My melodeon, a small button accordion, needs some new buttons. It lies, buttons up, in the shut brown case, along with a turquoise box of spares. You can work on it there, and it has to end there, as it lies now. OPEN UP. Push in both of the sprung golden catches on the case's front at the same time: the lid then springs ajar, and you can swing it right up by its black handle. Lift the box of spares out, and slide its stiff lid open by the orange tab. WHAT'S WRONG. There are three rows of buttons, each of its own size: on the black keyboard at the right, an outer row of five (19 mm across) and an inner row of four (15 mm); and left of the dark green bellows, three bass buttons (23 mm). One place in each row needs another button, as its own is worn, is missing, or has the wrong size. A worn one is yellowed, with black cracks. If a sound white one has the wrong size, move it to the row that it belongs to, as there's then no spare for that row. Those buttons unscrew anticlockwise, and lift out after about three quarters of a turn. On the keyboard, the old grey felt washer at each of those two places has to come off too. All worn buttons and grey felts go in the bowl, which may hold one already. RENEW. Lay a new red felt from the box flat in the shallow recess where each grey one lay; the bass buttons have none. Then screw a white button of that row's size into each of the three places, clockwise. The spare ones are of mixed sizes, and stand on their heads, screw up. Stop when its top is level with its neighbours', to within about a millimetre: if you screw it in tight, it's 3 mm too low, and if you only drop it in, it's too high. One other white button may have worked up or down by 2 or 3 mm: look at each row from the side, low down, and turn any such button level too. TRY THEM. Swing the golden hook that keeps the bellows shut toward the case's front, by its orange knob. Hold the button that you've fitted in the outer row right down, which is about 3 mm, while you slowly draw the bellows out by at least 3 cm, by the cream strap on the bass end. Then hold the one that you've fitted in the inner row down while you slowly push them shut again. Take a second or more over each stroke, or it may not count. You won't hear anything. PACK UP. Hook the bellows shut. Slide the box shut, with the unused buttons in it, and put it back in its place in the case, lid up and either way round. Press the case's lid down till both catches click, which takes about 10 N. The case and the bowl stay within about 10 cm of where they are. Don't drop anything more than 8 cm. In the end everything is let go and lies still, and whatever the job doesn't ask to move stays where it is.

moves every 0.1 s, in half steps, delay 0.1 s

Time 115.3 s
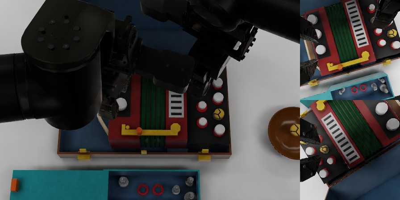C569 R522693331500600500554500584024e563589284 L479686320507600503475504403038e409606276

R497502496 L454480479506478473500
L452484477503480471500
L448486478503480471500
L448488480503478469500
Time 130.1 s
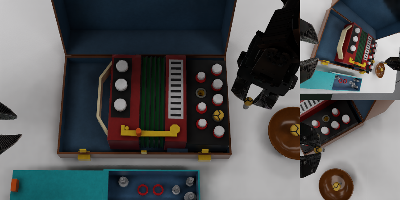C569 R542687320499600500587501450014e581560274 L441677306570568522531500405030e366591221

R552508471500524498490
R546510470500524500490
R550512472500526500490
R550514472498522500490
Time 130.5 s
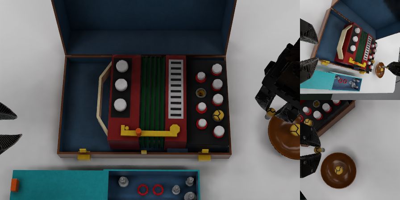C569 R553689314500600500575500434014e587558271 L441677306570568522531500405030e366591221

R535518478500518500490
R528522483500518500490
R523524482498516500490
R520522487498514500490
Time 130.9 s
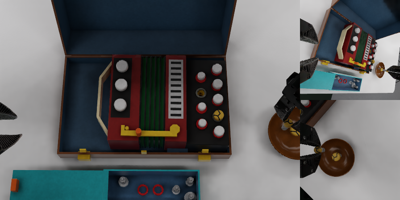C569 R559692311500600501567501425014e591559269 L441677306570568522531500405030e366591221

R514518488498510500490
R513514490500508500490
R507514493e515516496
R503516495e514520500
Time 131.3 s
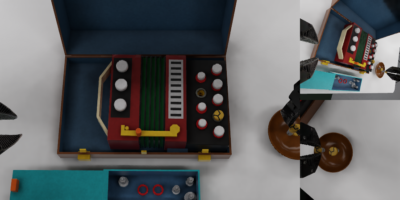C569 R562695310500600501562500422014e593561269 L441677306570568522531500405030e366591221

R497512496
R500510500
R500512502
R500510500
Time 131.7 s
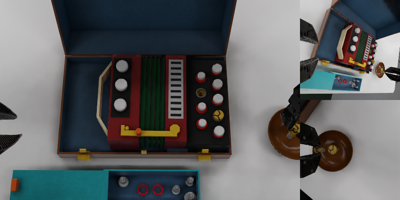C569 R561698310500600500562500422014e594563269 L441677306570568522531500405030e366591221

R500504500
hold
hold
R500502502500500500514
R500502502500500500512
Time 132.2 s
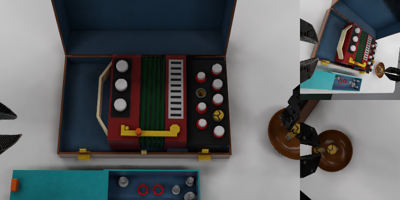C569 R561698310500600500562500422014e594563269 L441677306570568522531500405030e366591221

R500500500500500500510
hold
hold
hold
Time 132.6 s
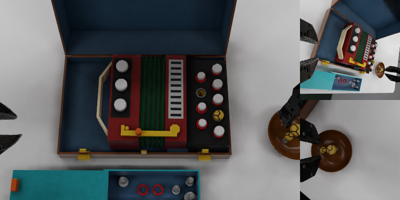C569 R562698310500600500562500422025e594563269 L441677306570568522531500405030e366591221

hold
R494490503
R489480506
R472480515500502500500
R457484521500504500500
R444488531500506500500
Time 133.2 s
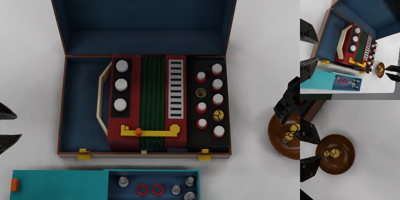C569 R558695311500600500561500421025e592562270 L441677306570568522531500405030e366591221

R439490534500506500500
R452494528
R452494528502506500500
R446494531500508500500
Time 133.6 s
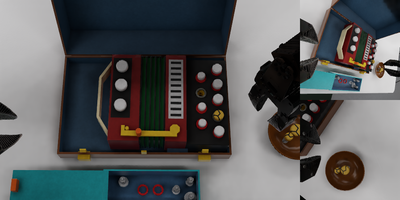C569 R547693317500600500558500419025e585563274 L441677306570568522531500405030e366591221

R438494532500506500500
R441496534500506500500
R440498532500506500500
R444498531502506500500
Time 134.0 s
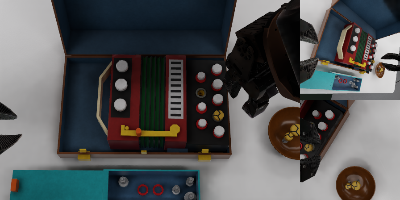C569 R533692324500600500554500416025e576566278 L441677306570568522531500405030e366591221

R465498520
R472502515500504500500e489524508
R476506516e491528509
R472506513
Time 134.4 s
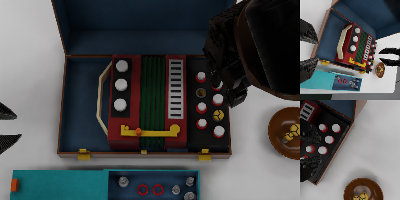C569 R527692327500600500552500415025e571569280 L441677306570568522531500405030e366591221

R478504514500504500500
R482504511
R487504508
R489504508e503522504
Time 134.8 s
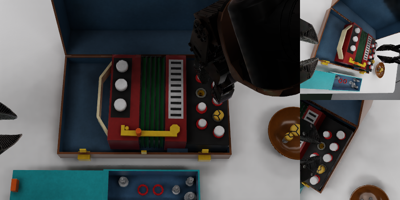C569 R523693329500600500551501414025e569572282 L441677306570568522531500405030e366591221

R489502508e505526503
R485504504498504500500
R489502506
R494502503
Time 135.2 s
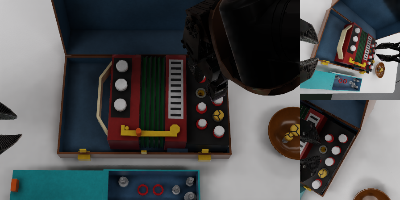C569 R520693331500600500550500413025e568575282 L441677306570568522531500405030e366591221

hold
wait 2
R502506500
R502510500
R502518500
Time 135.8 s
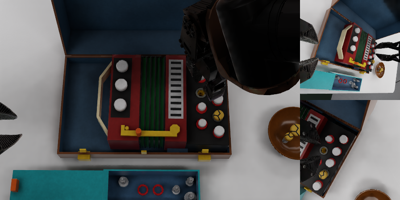C569 R520694331500600500550500413025e567576282 L441677306570568522531500405030e366591221

R502520502
R502520500e510526500
R502514500e512524500
R500514498
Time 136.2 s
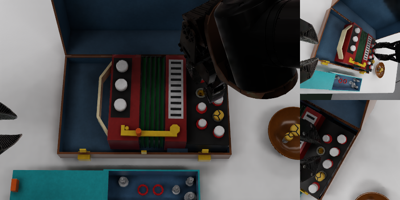C569 R520697331501600500550500413025e568579283 L441677306570568522531500405030e366591221

R500514500
R500516500
R500510500
R500506502e510516498
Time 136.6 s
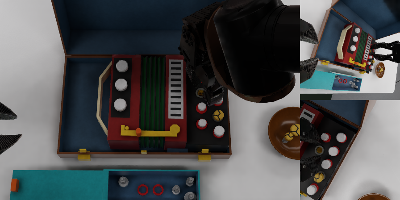C569 R520700330500600500549500413025e568582283 L441677306570568522531500405030e366591221

R502506502e512516498
R500506498
R500504498
R502500500500500500489
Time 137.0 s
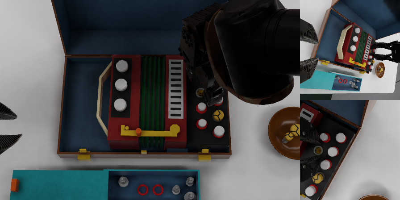C569 R520700331500600500550500413025e569584283 L441677306570568522531500405030e366591221

R502500500500500500489
R502502500500500500492
R500502500500500500495
R500502500500500500495
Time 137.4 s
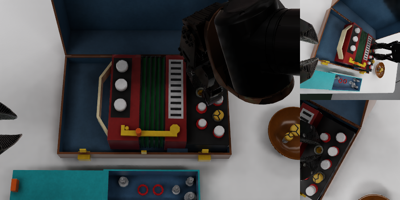C569 R520700331500600500549500413020e569584283 L441677306570568522531500405030e366591221

R500502500502500500495
R500502500502500500505
hold
hold
hold
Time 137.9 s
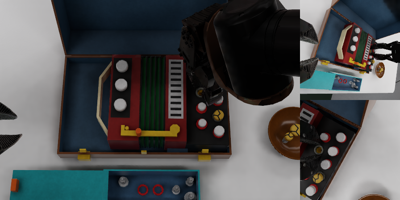C569 R520700331500600500549500413020e569584283 L441677306570568522531500405030e366591221

R500486500
R500470500
R521464495500510500500
R539470488500518500500
R557484479500524500500
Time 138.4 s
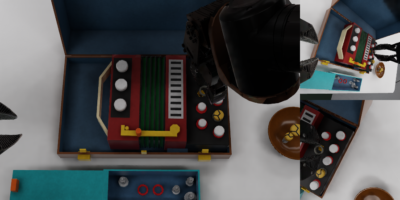C569 R523696330500600500545500411020e572581282 L441677306570568522531500405030e366591221

R563492474500526502500
R557496475500524500500
R557498475500524500500
R560500472500526500500
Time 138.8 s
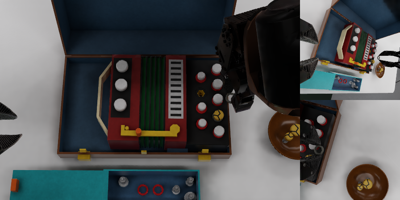C569 R534694325500600500528500404020e582578278 L441677306570568522531500405030e366591221

R559500474500524500500
R557502475500524500500
R563502474500528500500
R559502476500524500500
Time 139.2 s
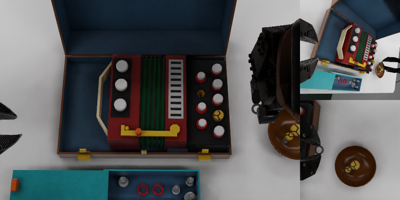C569 R547695320500600500510500400020e592578274 L441677306570568522531500405030e366591221

R557504477500524502500
R563506474500528500500
R559506474500526500500
R545510479500520500500
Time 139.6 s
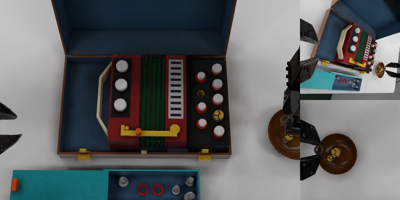C569 R560696315500600500490500400020e600579268 L441677306570568522531500405030e366591221

R538514482500518500500
R530514483500516500500e525518480
R524510488500512500500
R519508491500510502500
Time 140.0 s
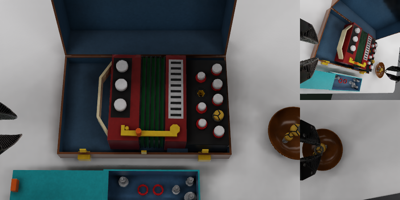C569 R567698311501600500478500402020e606581264 L441677306570568522531500405030e366591221

R517506491500508502500
R511504494
R504508497
R502514498
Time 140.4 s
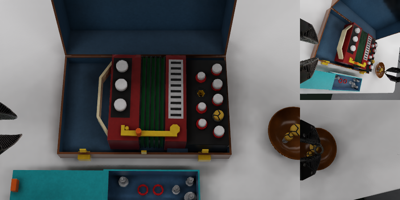C569 R570700310500600500474500403020e608583262 L441677306570568522531500405030e366591221

R502516500
R500516500
R500510500
R500504500
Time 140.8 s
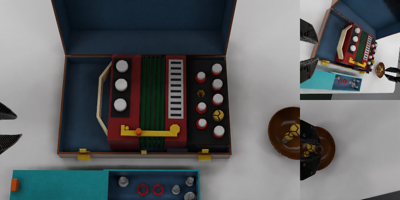C569 R570702310500600500474500403020e608584262 L441677306570568522531500405030e366591221

hold
hold
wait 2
R502500500500502498514
R502500500500502498506
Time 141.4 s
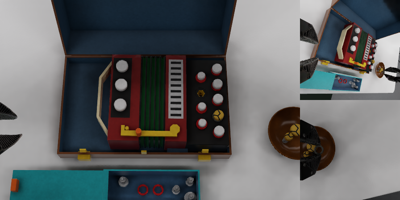C569 R570703310500600500474500404021e607584262 L441677306570568522531500405030e366591221

hold
hold
hold
hold
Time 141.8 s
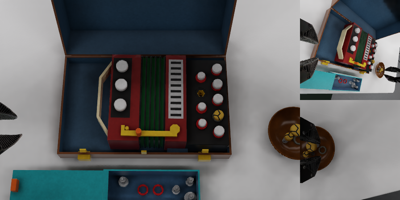C569 R570703310500600500473500404026e607584262 L441677306570568522531500405030e366591221

R493492497500502500500
R487482496500506500500
R466482491500514502500
R449488488502520502500
R434494478500524500500
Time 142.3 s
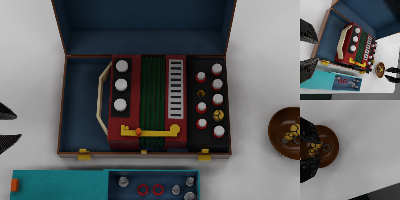C569 R566700309500600500465500406026e606585263 L441677306570568522531500405030e366591221

R427494475498528500500
R449496488500520502500
R451498488500520502500
R444498479500528500500
